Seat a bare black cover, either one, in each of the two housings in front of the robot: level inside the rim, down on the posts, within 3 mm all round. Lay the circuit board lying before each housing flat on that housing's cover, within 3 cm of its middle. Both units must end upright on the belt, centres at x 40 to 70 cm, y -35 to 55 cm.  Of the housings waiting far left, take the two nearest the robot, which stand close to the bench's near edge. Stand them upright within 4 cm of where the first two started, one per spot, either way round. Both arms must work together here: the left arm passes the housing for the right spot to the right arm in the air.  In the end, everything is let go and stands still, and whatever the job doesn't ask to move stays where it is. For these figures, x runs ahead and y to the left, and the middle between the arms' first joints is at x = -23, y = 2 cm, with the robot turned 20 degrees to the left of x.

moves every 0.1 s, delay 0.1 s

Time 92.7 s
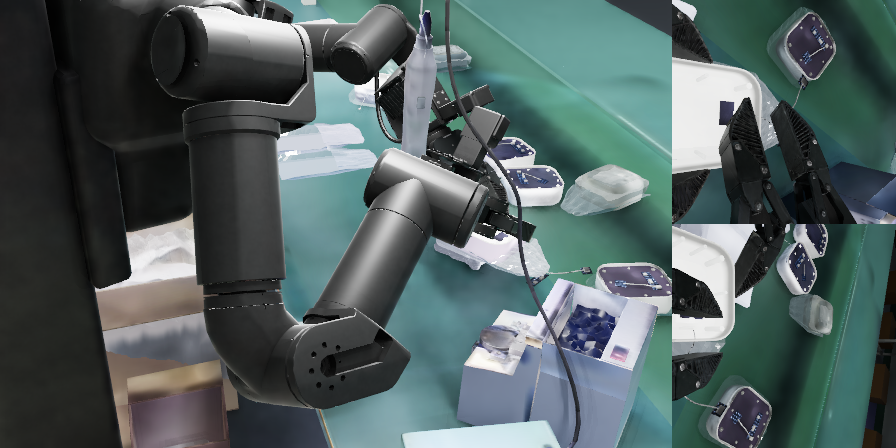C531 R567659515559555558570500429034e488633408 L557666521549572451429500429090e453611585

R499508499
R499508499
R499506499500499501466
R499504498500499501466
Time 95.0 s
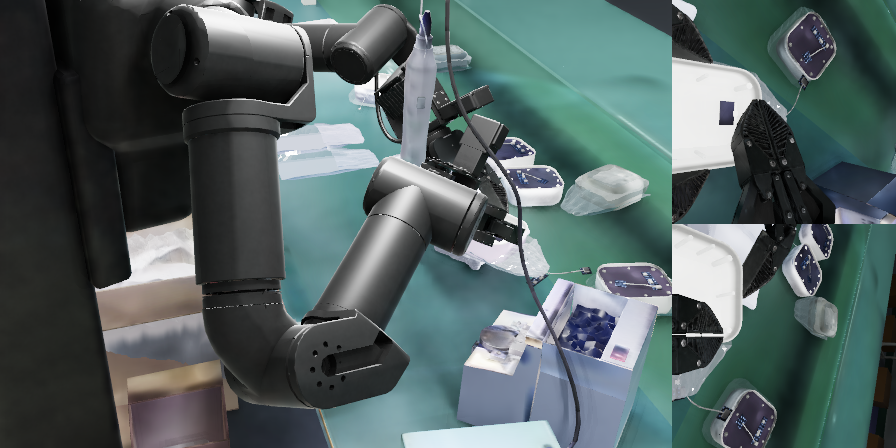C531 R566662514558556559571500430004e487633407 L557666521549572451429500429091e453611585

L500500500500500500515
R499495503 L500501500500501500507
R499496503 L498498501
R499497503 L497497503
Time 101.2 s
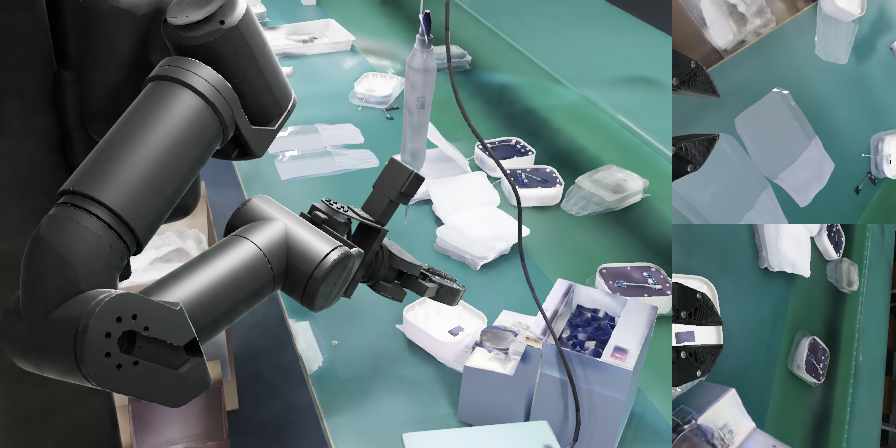C531 R541664481570557544553500415019e447607386 L458666620526578557591499459035e358608580

Re506498496 L489504537501497501500
Re508498495 L490504536500497501500
L490504536
L491502538501497500500
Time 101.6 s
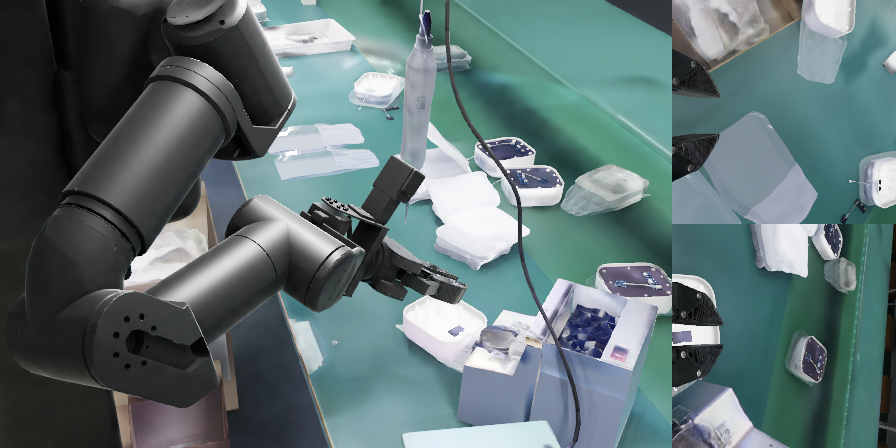C531 R541663481570556544553500415019e448606386 L455667634524579557592500462035e358605582

L491502538501497500500
L491503537
L491502537500497500500
Re508497495 L491502537500497500500
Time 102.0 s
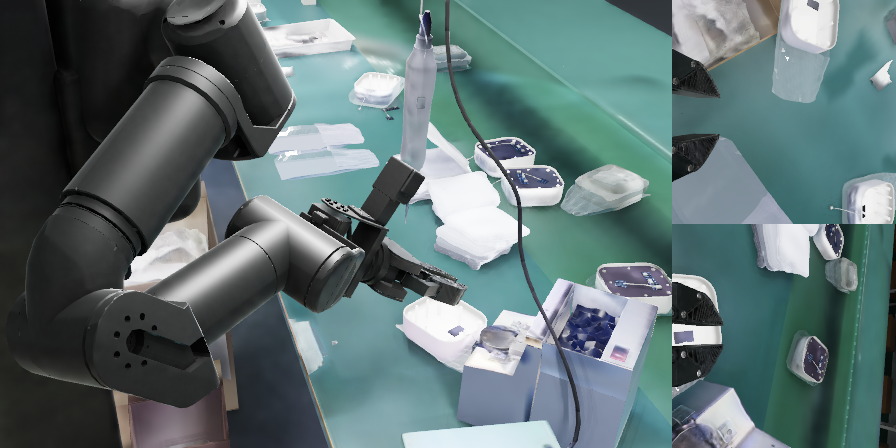C531 R541663481570556544553500415019e448606385 L451668648522578558593500464035e359602585

Re509497495 L492502537500497500500
L491503537
L491503536500498501500
L490504536500497501500
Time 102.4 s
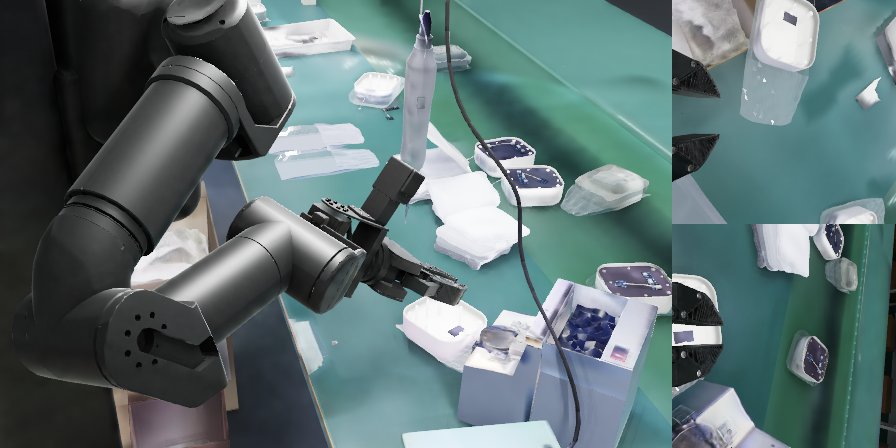C531 R541663481570556544553500415019e450605384 L448669663521578559594500467035e362600590

L491503535
L491504535500498500500
Re508497495 L491503536500497500500
Re509497495 L491503533
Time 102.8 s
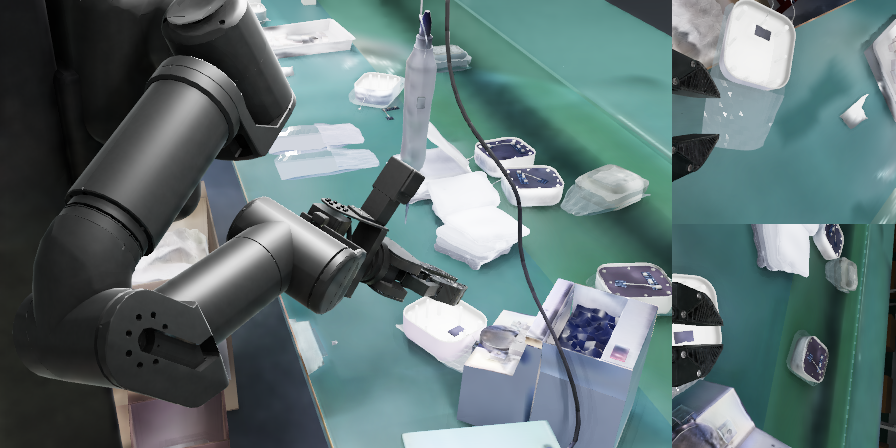C531 R541663481570556543553500415019e450605384 L445670677519578559595500470035e366596595

L495502521
L495502517500499501500
L495503517
L495501518500498501500
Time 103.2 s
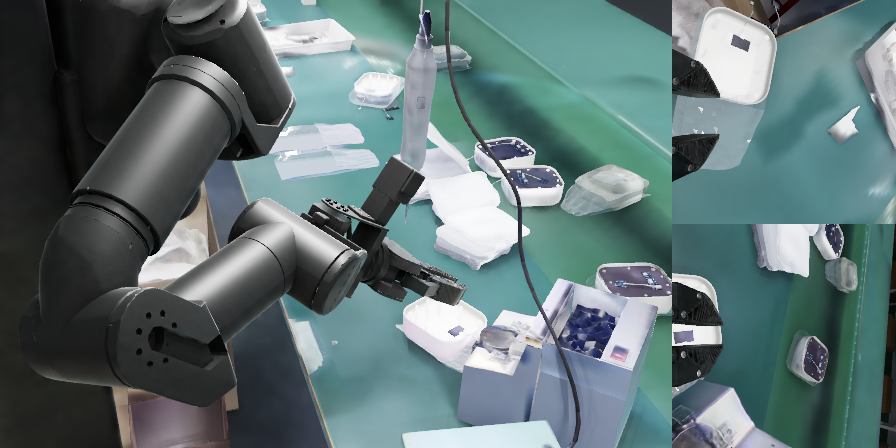C531 R541663481570556544553500415019e452605383 L442671686518578559596500472035e370594599

L496501514
Re509497496 L498501512
Re509497495 L498502509
L498503507
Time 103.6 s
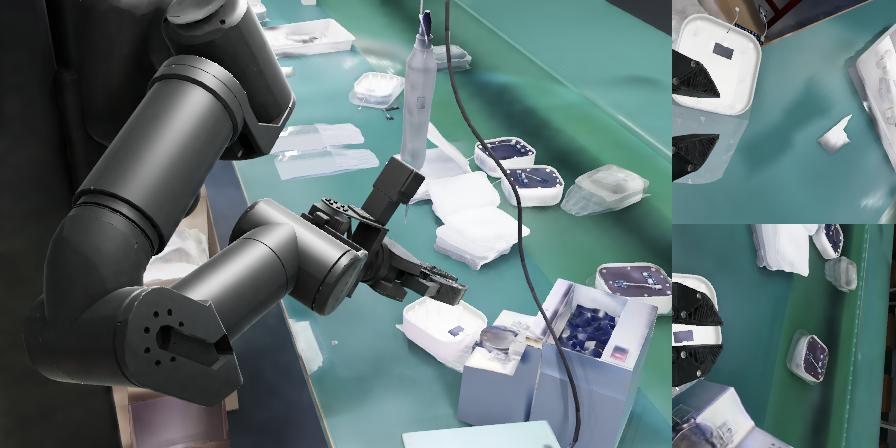C531 R541663481570556543553500415019e453604383 L441671692516579560596501473035e373594600

L498503507
L497503507
L498502506500499500500
L498502503
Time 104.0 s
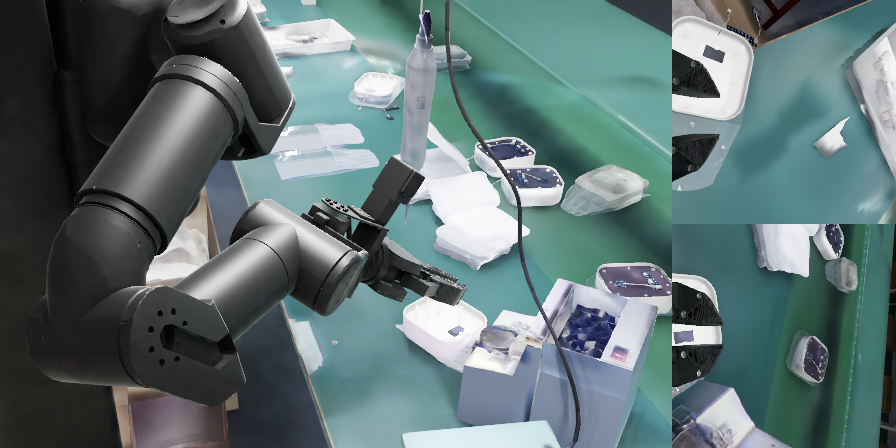C531 R541663481570556544553500415019e454604382 L440671695516578560596500473035e374595601

Re506498497 L499502501
Re506498497 L499502500
L499502500
L499503499
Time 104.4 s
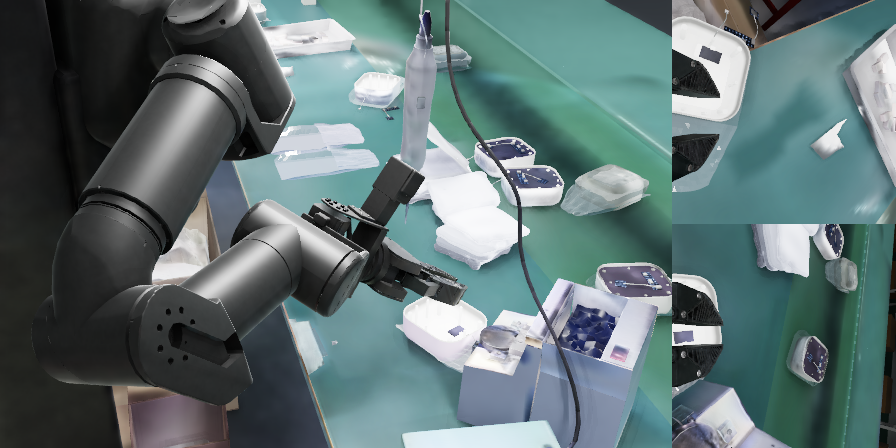C531 R541663481570556544553500415019e456603381 L440671695516578560596500474035e375595601

L499503499
L499502499
hold
hold
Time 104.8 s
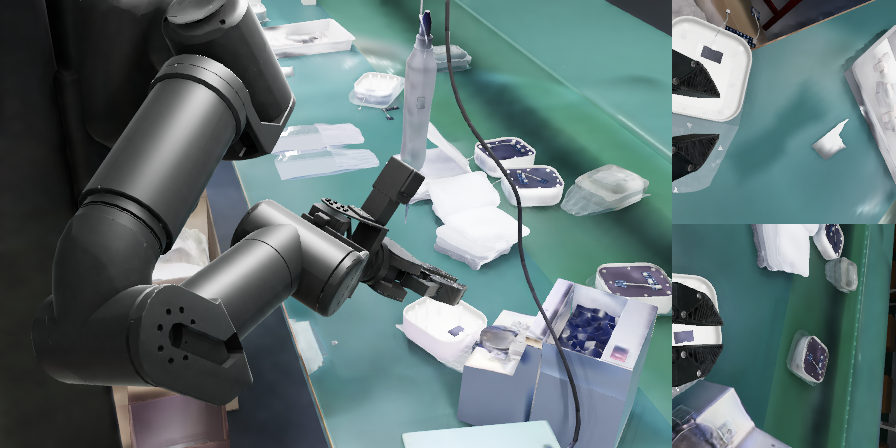C531 R541663481570556544553500415019e456603381 L440672695516579560596500474035e374596601

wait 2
L500505501507500497500
L501509501514501495500
L499521494509501498500
L498524493
L500513499
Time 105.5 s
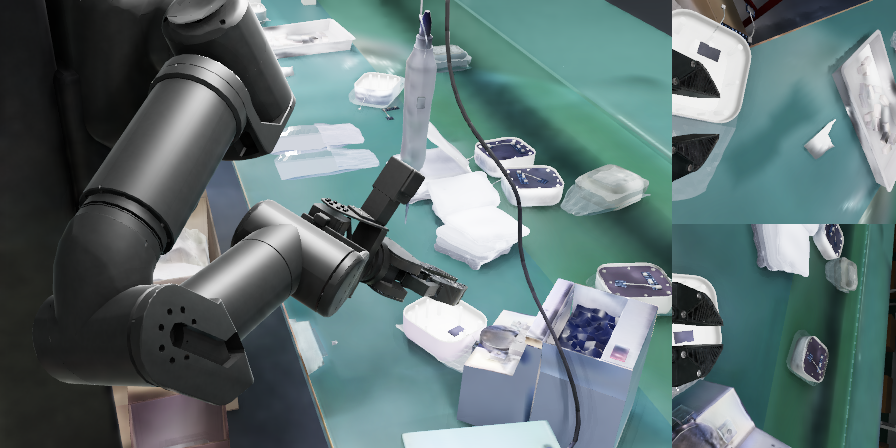C531 R541663481570556544553500415019e456603381 L440676695519569570596501473035e371599597

L501507501
L502505501
L502504500500500499465
L501501500500500499465
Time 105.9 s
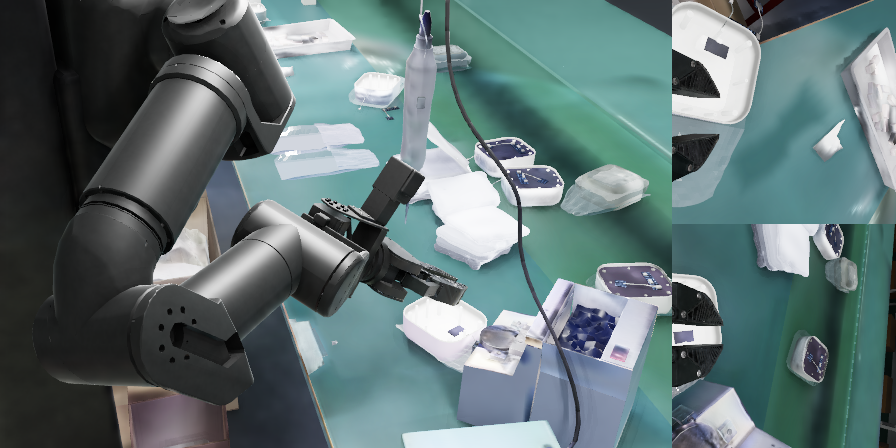C531 R541663481570556544553500415019e456603381 L440680695519569570596501474031e372602597

L501499501500500500475
L500500500500500500494
hold
hold
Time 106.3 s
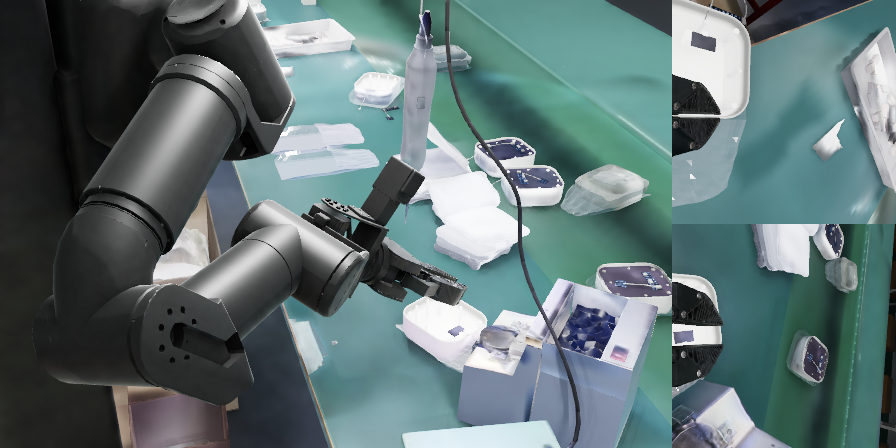C531 R541663481570556544553500415019e456603381 L440680695519569570596500474004e372602597

L502491496
L504482493
L503484497
L501494499
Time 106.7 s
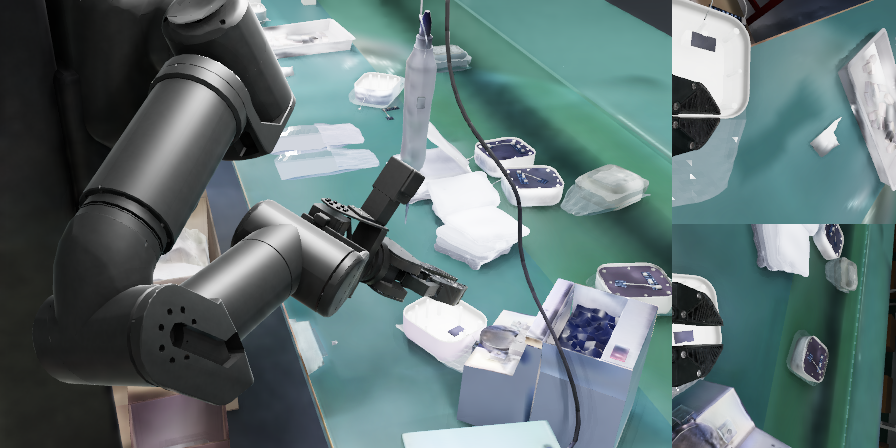C531 R541663481570556544553500415019e456603381 L441676694519569570596500474004e371600597

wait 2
L500498501
L500498501
L500498501
hold
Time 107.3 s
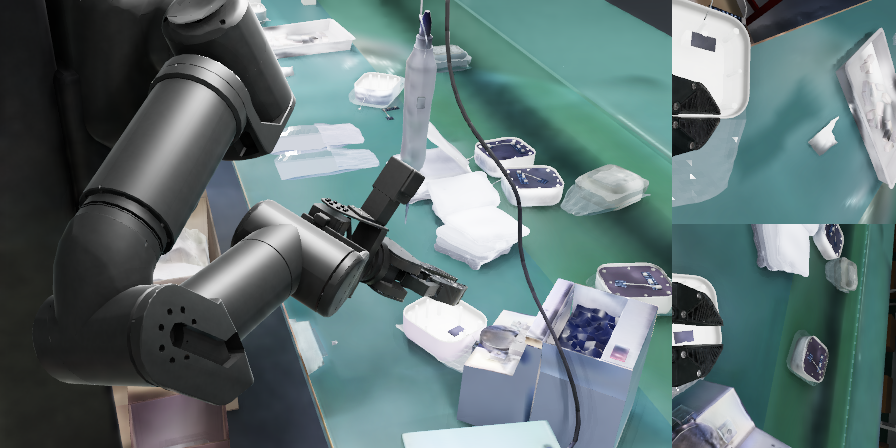C531 R541663481570556544553500415019e456603381 L441675693519569570596500474004e370599597

L506497487500502500497
L512495473
L514496467500503500497
L514498466
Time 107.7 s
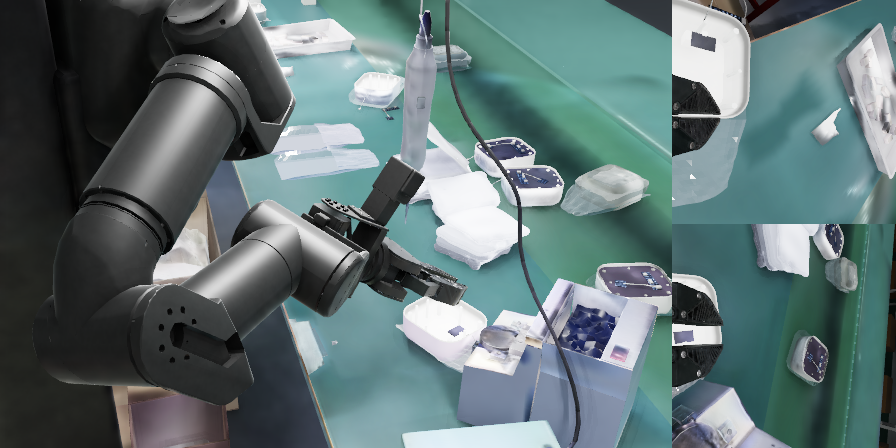C531 R541663481570556544553500415019e456603381 L444673687520569570596500472004e368598596

L513501465499502500497
L515502464499503500497
L515501465
L515501465500503500497
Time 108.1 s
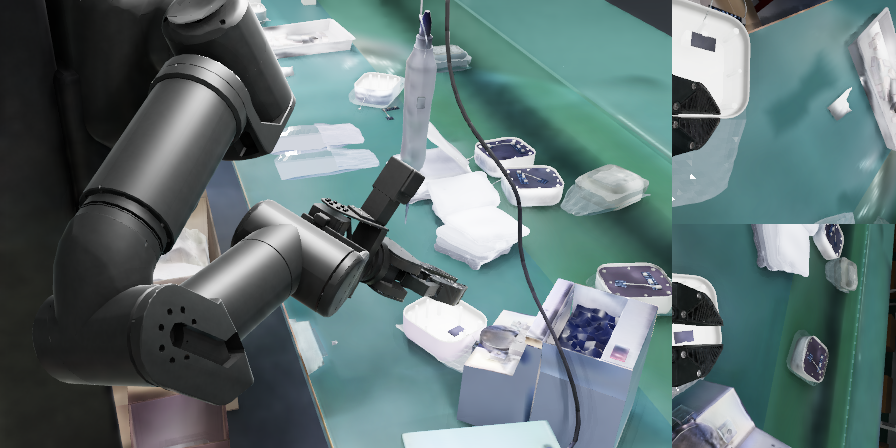C531 R541663481570556544553500415019e456603381 L450673674522569569595501469004e365600593

L515502464500503500497
L514502464500502500497e497514490
L516502464499503499497e499515489
L516501464499503499497
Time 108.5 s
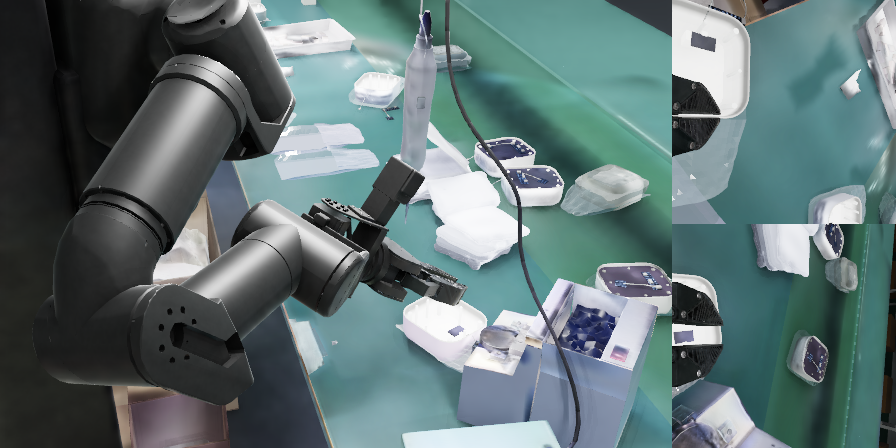C531 R541663481570556544553500415019e456603381 L456673660524569568594501466004e364603590

L516500465
L517501464500503500497
L517500465500503500497
L516499466500503499497
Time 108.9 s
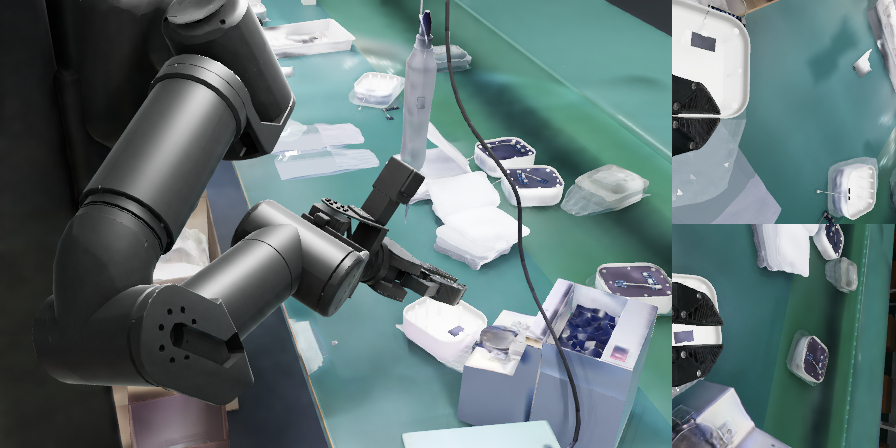C531 R541663481570556544553500415019e456603381 L462673646526569567593501464004e365608587

L518499465499503499497
L517500465
L518500465500503499497
L517500464500504499497
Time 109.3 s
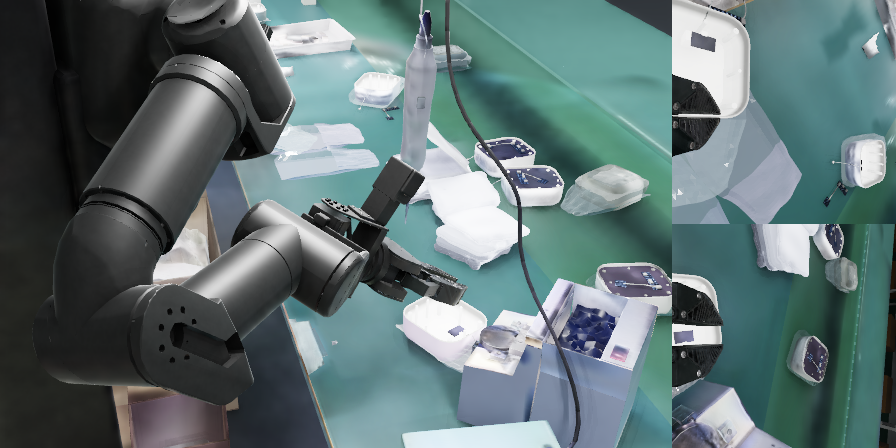C531 R541663481570556544553500415019e456603381 L468673633528569567592500461004e367614584

L516500464500503500497e509521486
L517500464500504500497e510522485
L518500464499505499497
L517499465500505499497
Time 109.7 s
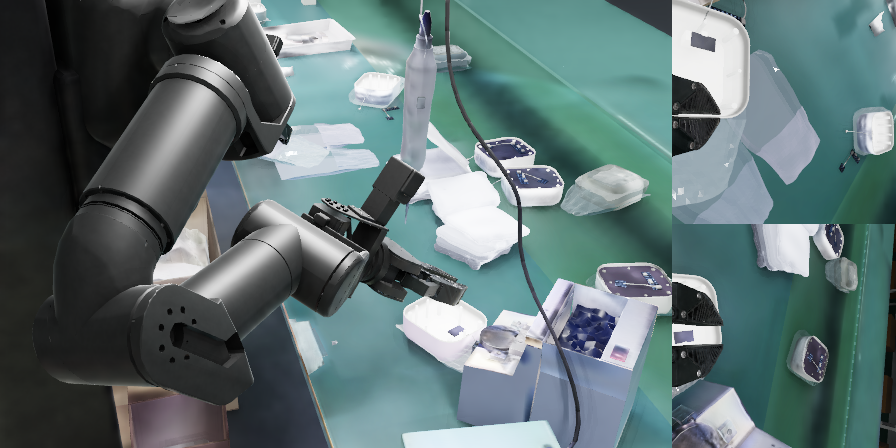C531 R541663481570556544553500415019e456603381 L474673619531569565590501457004e370621579

L517499465500506500497
L517500463499508500497
L517499465500509500497
L516499465500511500497e505512487
